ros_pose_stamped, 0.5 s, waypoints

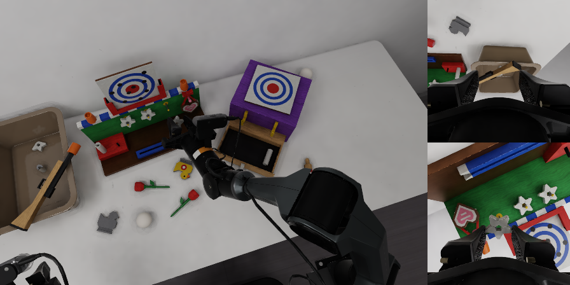R 476 -16 119, 93 23 -29, -9 90 42, 40. L 199 331 209, 61 12 -79, -17 99 2, 55. Camera 130 -7 767, 37 -11 -92, -30 -96 0
right_pose: {position: {x: 0.4764, y: -0.0155, z: 0.1187}, orientation: {x: 0.086, y: 0.799, z: 0.205, w: 0.558}}
right_gripper: {position: 0.0396}
left_pose: {position: {x: 0.1991, y: 0.3308, z: 0.2093}, orientation: {x: -0.076, y: 0.942, z: 0.039, w: 0.325}}
left_gripper: {position: 0.0554}

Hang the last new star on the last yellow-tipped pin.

right_pose: {position: {x: 0.4881, y: -0.0079, z: 0.1259}, orientation: {x: 0.134, y: 0.723, z: 0.155, w: 0.660}}
right_gripper: {position: 0.0337}
left_pose: {position: {x: 0.1992, y: 0.3307, z: 0.2092}, orientation: {x: -0.076, y: 0.942, z: 0.039, w: 0.325}}
left_gripper: {position: 0.0559}
